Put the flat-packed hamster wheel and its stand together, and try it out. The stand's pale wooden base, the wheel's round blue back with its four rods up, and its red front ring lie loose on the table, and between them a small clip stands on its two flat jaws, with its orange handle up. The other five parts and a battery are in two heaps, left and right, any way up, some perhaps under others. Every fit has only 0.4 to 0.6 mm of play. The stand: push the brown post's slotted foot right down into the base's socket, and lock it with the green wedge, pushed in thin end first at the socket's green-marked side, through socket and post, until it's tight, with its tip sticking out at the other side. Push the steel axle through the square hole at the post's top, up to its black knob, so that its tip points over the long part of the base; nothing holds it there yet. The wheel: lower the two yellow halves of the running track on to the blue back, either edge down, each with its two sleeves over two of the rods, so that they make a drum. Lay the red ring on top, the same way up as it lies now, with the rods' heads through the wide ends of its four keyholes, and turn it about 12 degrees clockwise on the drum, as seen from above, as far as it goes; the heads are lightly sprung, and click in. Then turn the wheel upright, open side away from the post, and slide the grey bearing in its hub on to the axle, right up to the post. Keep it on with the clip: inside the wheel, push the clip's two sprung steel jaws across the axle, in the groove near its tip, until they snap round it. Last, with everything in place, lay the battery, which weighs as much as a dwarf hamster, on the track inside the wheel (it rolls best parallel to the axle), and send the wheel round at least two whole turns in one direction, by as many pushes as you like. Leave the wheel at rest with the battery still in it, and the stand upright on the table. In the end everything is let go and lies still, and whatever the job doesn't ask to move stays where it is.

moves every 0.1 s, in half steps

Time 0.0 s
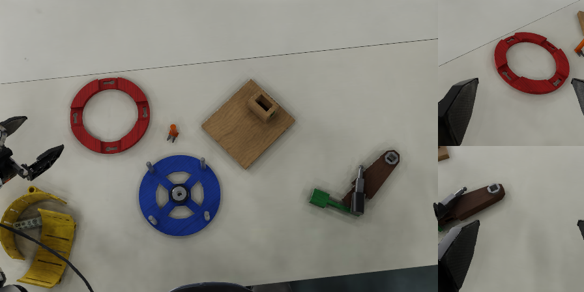C575 R589707288469550581594503534082e571684217 L426708316561544567578484440082e422686245

R470508494496486496476
R439514486492470494476
R425516485491464491488
R431516486491466491500
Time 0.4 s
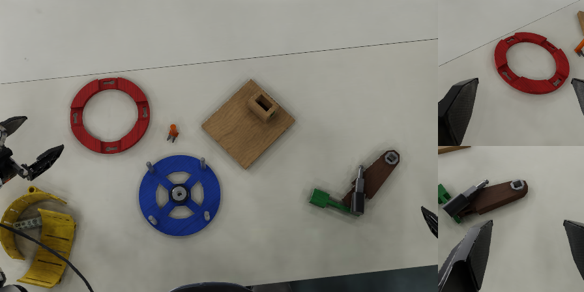C575 R580709287460554574588501547058e570684216 L426708316561544567578484440082e422686245

R449512489494474494500
R462510492496480496500
R478506495498490498500
R490506495
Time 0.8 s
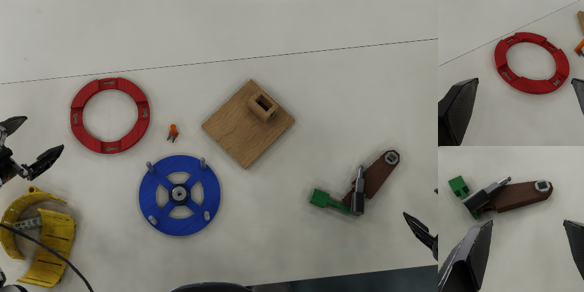C575 R574710286453556568583500556058e570684215 L426708316561544567578484440082e422686245

R496504496
R500504498
R500502498
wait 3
R492502498507482486494
R486502497514466473494
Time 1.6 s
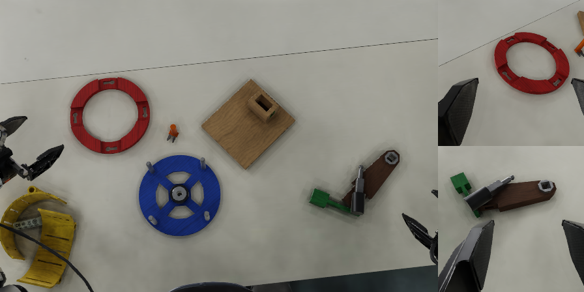C575 R573710285452557566579495561055e570684215 L426708316561544567578484440082e422686245

R480504495518454463492
R480504497519450459494
R478502497521448459493
R478502497521448459500
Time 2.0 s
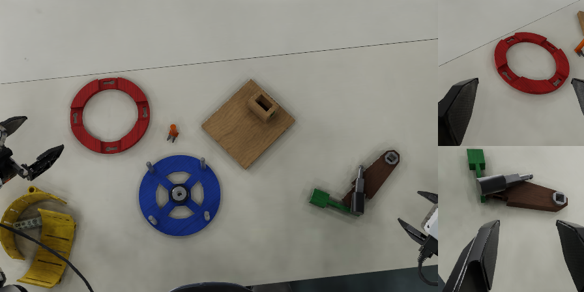C575 R570711285448562558554472579045e571684217 L426708316561544567578484440082e422686245

R480502497521450459500e511484511
R480504497521450459500e513478511
R478502497520450461500
R478504497520450463500
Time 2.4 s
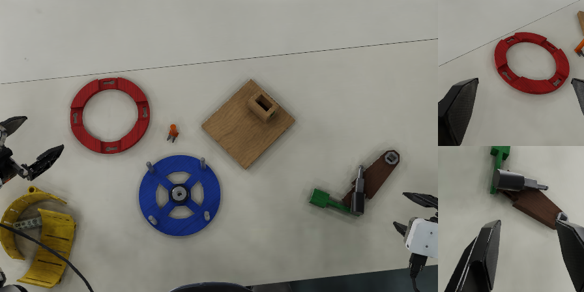C575 R566711284447569550519452586044e572682219 L426708316561544567578484440082e422686245

R480502499520450461500
R480502497521450459500
R480504495521450459500e511482515
R480502497520448461500e511482515
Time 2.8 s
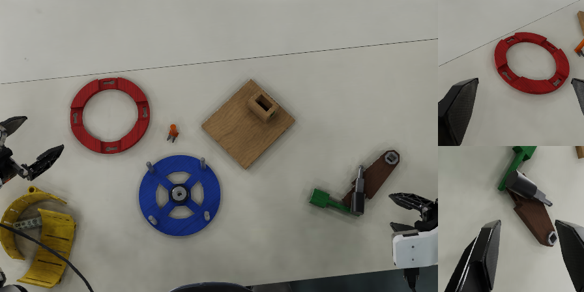C575 R563712283451576543480442579044e573681221 L426708316561544567578484440082e422686245

R478502499520448461500
R478502499520450463500
R478502497520450461500
R480500497521450459500
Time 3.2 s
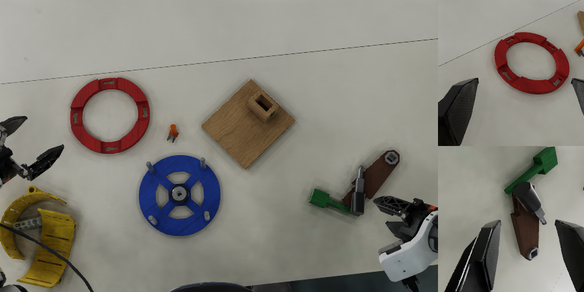C575 R559713282457582538445443561044e574680224 L426708316561544567578484440082e422686245

R480500499523450459500
R482498501523450459500
R482498501520454465500
R484500499516460469500
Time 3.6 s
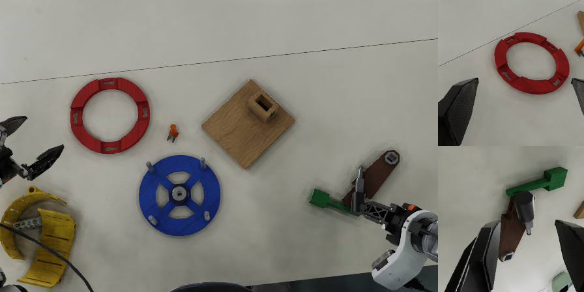C575 R555713282466587536418454534044e574681226 L426708316561544567578484440082e422686245

R488500501511470479500
R490500501509478485500
R494500500504488492500
R496500500502496498500
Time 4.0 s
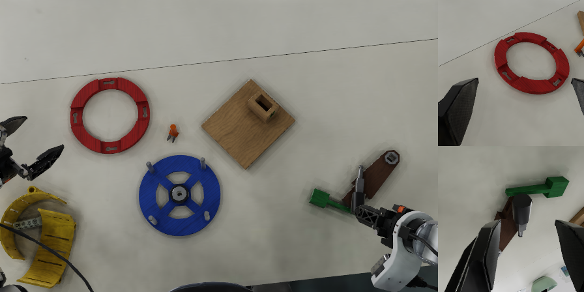C575 R554713281470588537411460522044e574682228 L426708316561544567578484440082e422686245

hold
R498498502
R498498502
R498498502
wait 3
R495518512501500512500
R491536519503500522500
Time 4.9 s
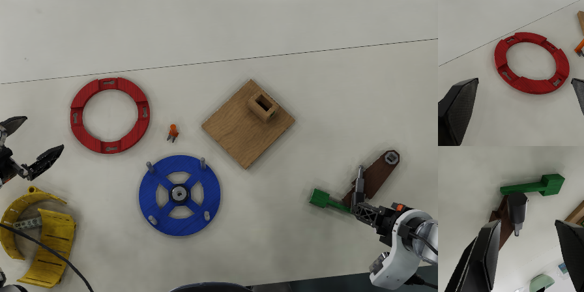C575 R553714283465585539413455521044e573684229 L426708316561544567578484440082e422686245

R493548518499500520500
R495548510497498514500
R496542506496498506500
R494538504e490516507
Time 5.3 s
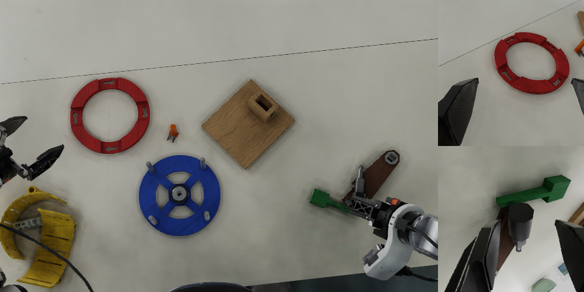C575 R552721286457581539418447521044e569691233 L426708316561544567578484440082e422686245

R496526502e498502500
R498520500
R498510498
R498506498
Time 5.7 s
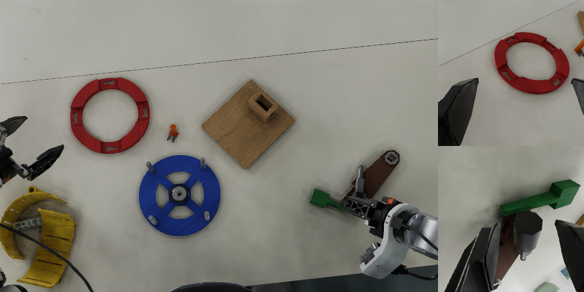C575 R551723287458582538418448522044e569692233 L426708316561544567578484440082e422686245

R498504498500498498460
R498504498500498498460
R500502498500498500471
R500502498500498500480
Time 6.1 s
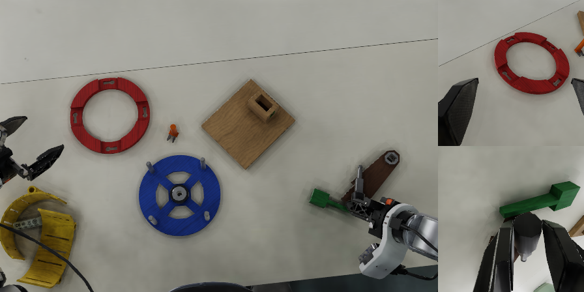C575 R551724286458582538417448521021e568692233 L426708316561544567578484440082e422686245

R500502498498500500480
R502500500498500498480
hold
hold
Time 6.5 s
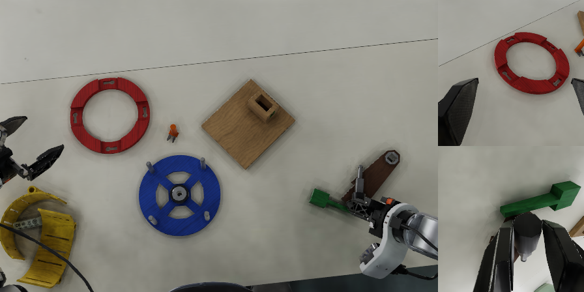C575 R551724287458582538417448521021e569692233 L426708316561544567578484440082e422686245

hold
hold
R500488500
R500474502500502500490
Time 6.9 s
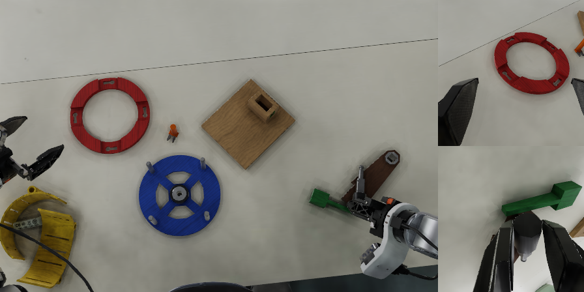C575 R552723286459583537417449522021e570690233 L426708316561544567578484440082e422686245

R496464504
R494460508
R493460544494522500490e525448514
R495460578488544495490e522446541
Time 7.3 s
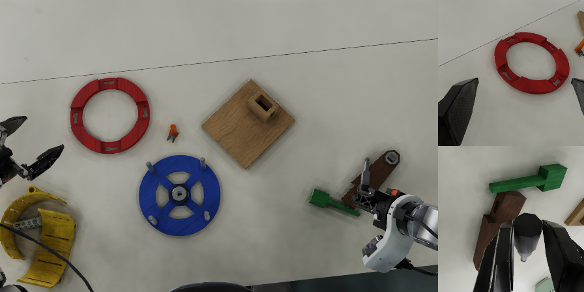C575 R552716291464585538417452528021e573684235 L426708316561544567578484440082e422686245

R494470598482558493490
R490482596480562495490
R493494582478562493490
R494502570477564491490
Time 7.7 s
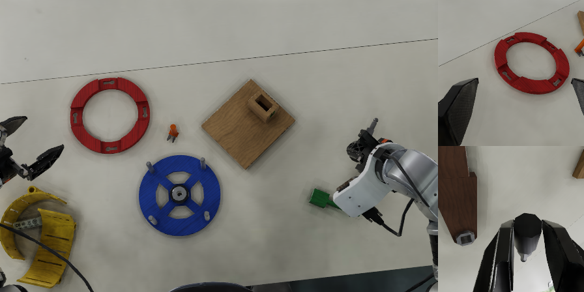C575 R549712308482590539430461559021e572680248 L426708316561544567578484440082e422686245

R492508562477564489490e467496580
R496508558477564485490e461490580
R497514548477564485490
R491516544479564487490
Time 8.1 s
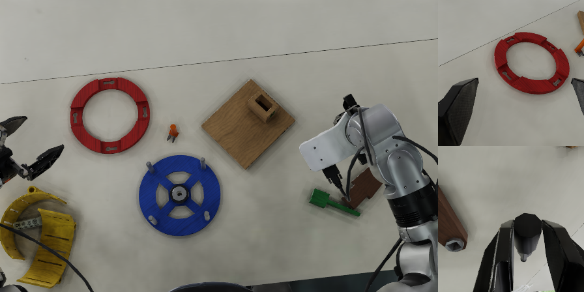C575 R546713318501596528454475585021e564679263 L426708316561544567578484440082e422686245

R492516536481564485490
R494516530481564483490
R489526515481564483490
R486532505481564485490
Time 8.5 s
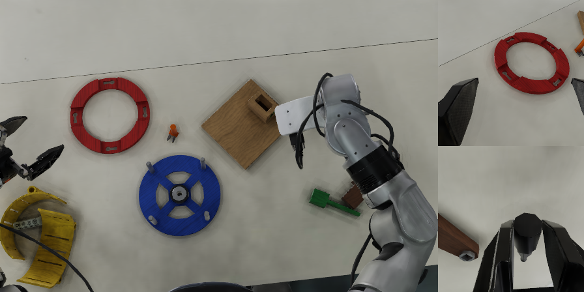C575 R543717322518598513486490598021e554674274 L426708316561544567578484440082e422686245

R488530499483558485490
R492522500487552487490
R498512502493538490490
R502502506496528492490
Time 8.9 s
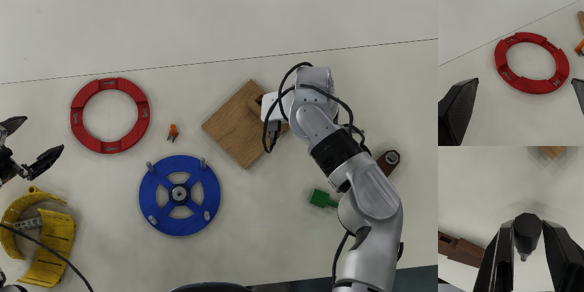C575 R540723320525597496513501599021e544673279 L426708316561544567578484440082e422686245

R501494510502514494490
R501488512506506496490
R499486514506500496490
R497486514506498496490
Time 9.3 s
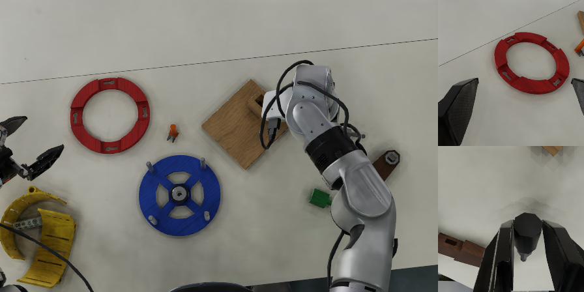C575 R541724320526596493518502598021e542673280 L426708316561544567578484440082e422686245

R497486514506498496490
R497484514508498498490
R497488512
R498492508
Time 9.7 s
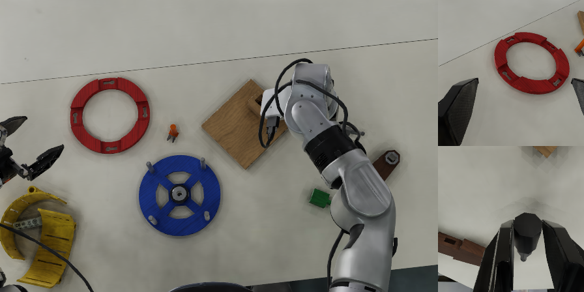C575 R540722321526596495518500598021e541673280 L426708316561544567578484440082e422686245

R502496506
hold
hold
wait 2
R500512502498502500490
